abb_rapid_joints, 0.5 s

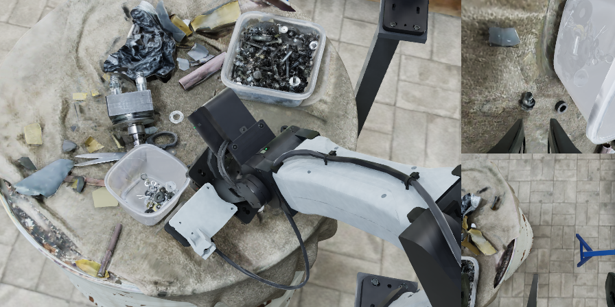R joints -13 77 99 -83 -7 -11, 278 -354 322, 49 0 -87, -1 -100 -1, 98. L joints -38 85 40 -19 -6 -102, 262 132 45, 41 -18 -89, 82 -36 45, 19. Camera 177 428 792, 8 -43 -90, -98 -18 0
T_ROB_R: MoveAbsJ [-13.1,76.6,98.8,-83.1,-6.8,-10.8], vmax, fine, tool0;
T_ROB_R: g_MoveTo 98.2;
T_ROB_L: MoveAbsJ [-37.5,84.6,39.7,-19.3,-6.4,-102.4], vmax, fine, tool0;
T_ROB_L: g_MoveTo 19.2;

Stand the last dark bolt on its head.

T_ROB_L: MoveAbsJ [-36.9,86.7,37.5,-15.5,-8.2,-102.7], vmax, fine, tool0;
T_ROB_L: g_MoveTo 18.9;
